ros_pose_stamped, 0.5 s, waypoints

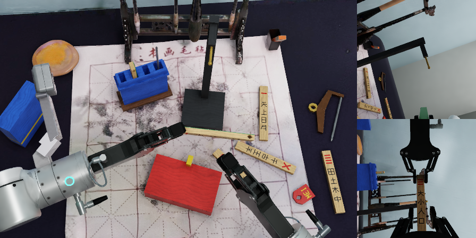R 355 -36 210, 79 56 25, -24 -9 97, 28. L 406 40 230, 35 -94 -1, -25 -10 96, 18. Camera 164 52 808, 41 -3 -91, -6 -100 0
right_pose: {position: {x: 0.3554, y: -0.0363, z: 0.2098}, orientation: {x: 0.261, y: 0.554, z: 0.691, w: 0.385}}
right_gripper: {position: 0.0277}
left_pose: {position: {x: 0.4063, y: 0.0405, z: 0.2301}, orientation: {x: 0.709, y: 0.033, z: 0.218, w: 0.670}}
left_gripper: {position: 0.0177}

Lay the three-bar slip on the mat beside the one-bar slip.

right_pose: {position: {x: 0.3729, y: -0.0261, z: 0.2139}, orientation: {x: 0.258, y: 0.554, z: 0.692, w: 0.384}}
right_gripper: {position: 0.0292}
left_pose: {position: {x: 0.4052, y: 0.0403, z: 0.2307}, orientation: {x: 0.709, y: 0.032, z: 0.217, w: 0.670}}
left_gripper: {position: 0.0000}
